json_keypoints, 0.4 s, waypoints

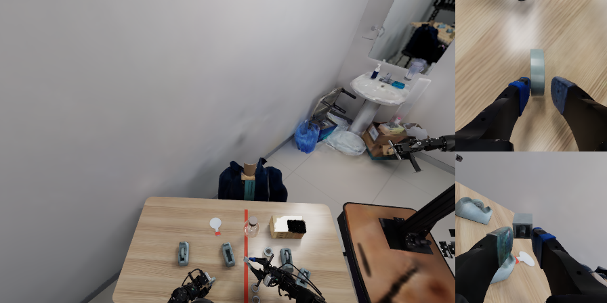R 265 -9 171, 35 90 24, 68 -42 60, 17. L 192 180 39, 45 -54 -71, -77 -64 -1, 20. Camera -69 66 1278, 68 4 -73, 6 -100 -1
{"right": {"points": [222.8, -117.3, 141.7, 252.6, -1.0, 159.7, 277.5, -16.6, 181.7]}, "left": {"points": [137.4, 244.4, 123.8, 176.6, 166.9, 38.6, 207.4, 192.4, 39.0]}}

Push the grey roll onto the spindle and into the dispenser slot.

{"right": {"points": [222.2, -116.8, 142.2, 257.7, -3.6, 163.6, 273.2, -13.3, 177.2]}, "left": {"points": [132.7, 245.7, 125.7, 174.1, 169.7, 40.7, 201.6, 193.1, 40.8]}}
